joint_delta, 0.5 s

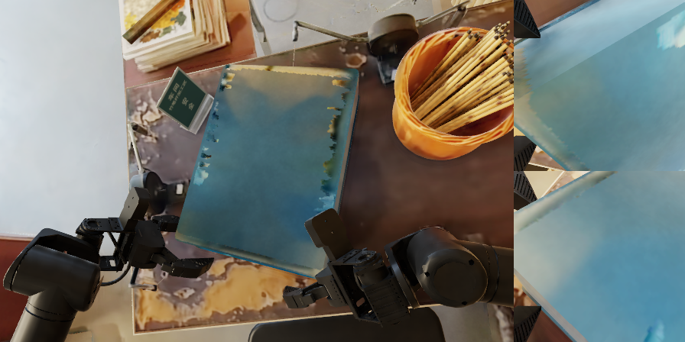R joints -41 -45 71 -122 -122 34 -52, 273 27 63, 5 49 -87, 38 -81 -44, 107. L joints -21 61 -28 -105 34 59 -61, 367 230 63, -7 -63 -78, -75 -48 46, 108. Camera 298 -46 870, 25 17 -95, -13 -97 -21

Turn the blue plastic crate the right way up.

R492473468453472493512497 L582517607412598535589499
